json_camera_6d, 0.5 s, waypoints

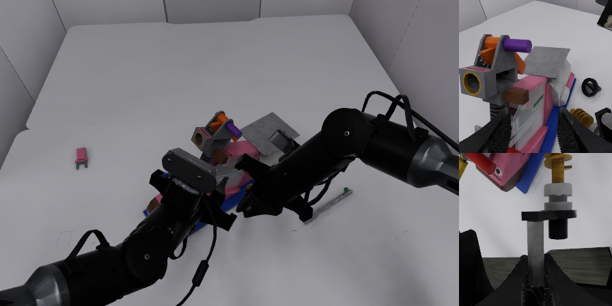R 29 90 535, -59 53 61, 76 63 19, 10. L -29 42 546, 39 -40 83, 86 49 -16, 36. Camera 688, 0 -64 -77
{"right": {"position": [0.029, 0.090, 0.535], "rotation": [0.286, -0.575, 0.766, 0.757, 0.626, 0.188], "gripper": 0.010}, "left": {"position": [-0.029, 0.042, 0.546], "rotation": [0.346, -0.776, -0.528, 0.855, 0.492, -0.162], "gripper": 0.036}}

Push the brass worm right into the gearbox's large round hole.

{"right": {"position": [0.051, 0.092, 0.579], "rotation": [0.437, -0.498, 0.749, 0.698, 0.713, 0.067], "gripper": 0.000}, "left": {"position": [0.006, 0.102, 0.555], "rotation": [0.551, -0.674, -0.492, 0.770, 0.638, -0.013], "gripper": 0.035}}
